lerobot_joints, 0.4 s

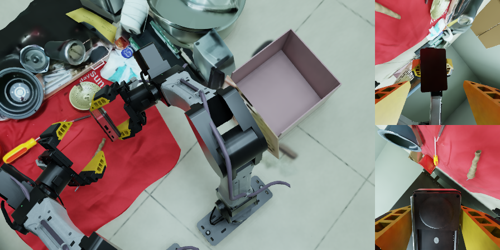R joints -6 103 55 -20 -71 75, 355 -11 133, 24 93 -29, -79 1 -61, 69. L joints 15 89 49 -25 72 -76, 329 56 168, 38 -88 -29, 77 13 63, 94. Camera 1 30 1042, 23 -20 -95, -63 -77 1
{"right_j1.pos": -6.3, "right_j2.pos": 102.7, "right_j3.pos": 55.5, "right_j4.pos": -19.5, "right_j5.pos": -71.1, "right_j6.pos": 74.7, "right_grip.pos": 73, "left_j1.pos": 15.4, "left_j2.pos": 89.2, "left_j3.pos": 49.3, "left_j4.pos": -24.8, "left_j5.pos": 71.8, "left_j6.pos": -75.7, "left_grip.pos": 100}

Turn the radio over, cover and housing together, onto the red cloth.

{"right_j1.pos": -6.0, "right_j2.pos": 102.8, "right_j3.pos": 56.2, "right_j4.pos": -19.6, "right_j5.pos": -72.6, "right_j6.pos": 74.3, "right_grip.pos": 61, "left_j1.pos": 15.1, "left_j2.pos": 89.3, "left_j3.pos": 49.6, "left_j4.pos": -25.0, "left_j5.pos": 72.8, "left_j6.pos": -75.9, "left_grip.pos": 100}
